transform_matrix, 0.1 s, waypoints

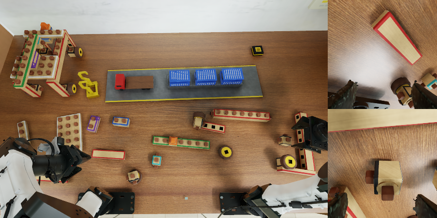R 221 -435 76, 6 26 -96, -97 23 1, 66. L 130 321 98, 13 -41 -90, 66 -64 39, 54. Camera 60 36 785, 36 1 -93, 0 -100 -1
right matrix: -0.222 -0.973 0.056 0.221 -0.938 0.229 0.261 -0.435 -0.267 0.006 -0.964 0.076; gripper: 0.066
left matrix: 0.739 0.660 0.134 0.130 0.649 -0.644 -0.406 0.321 -0.181 0.387 -0.904 0.098; gripper: 0.054

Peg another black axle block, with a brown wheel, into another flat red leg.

right matrix: -0.227 -0.972 0.065 0.223 -0.939 0.236 0.251 -0.434 -0.259 -0.004 -0.966 0.073; gripper: 0.065
left matrix: 0.340 0.938 0.070 0.110 0.860 -0.279 -0.426 0.435 -0.380 0.205 -0.902 0.092; gripper: 0.053
